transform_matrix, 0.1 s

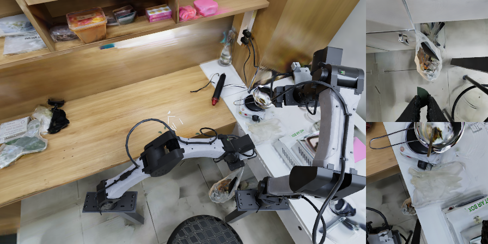R 276 -361 308, 45 -1 -89, -1 -100 1, 94. L 172 -234 -10, 11 -40 -91, -96 -28 0, 8. Camera -162 17 857, 54 -1 -84, -1 -100 0
right matrix: 0.892 -0.006 0.452 0.276 -0.001 -1.000 -0.011 -0.361 0.452 0.009 -0.892 0.308; gripper: 0.094
left matrix: 0.252 -0.961 0.113 0.172 -0.873 -0.276 -0.401 -0.234 0.417 0.002 -0.909 -0.010; gripper: 0.008

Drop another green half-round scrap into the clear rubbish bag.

right matrix: 0.892 -0.006 0.452 0.275 -0.001 -1.000 -0.011 -0.361 0.452 0.009 -0.892 0.308
left matrix: 0.251 -0.957 0.148 0.172 -0.823 -0.291 -0.488 -0.259 0.510 0.000 -0.860 0.016; gripper: 0.006
